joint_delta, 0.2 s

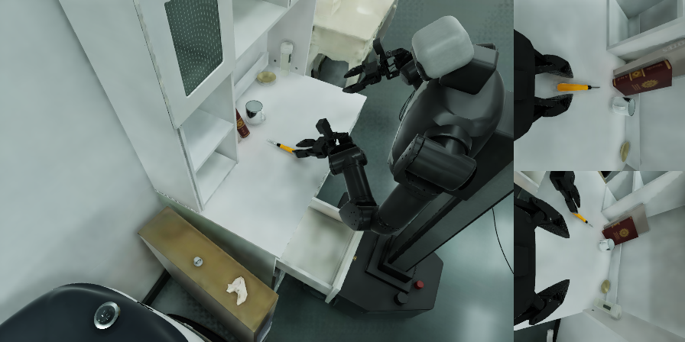R joints 19 -6 -28 -152 17 70 60, 375 -331 216, 78 23 -59, 27 -96 -3, 92. L joints -10 11 -55 -98 42 21 62, 438 -40 42, 82 -1 -57, -1 -100 0, 37. Camera 160 805 1118, 28 -50 -82, -87 -49 0

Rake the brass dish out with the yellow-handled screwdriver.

R510500522494474501452500 L514553518406540522537502
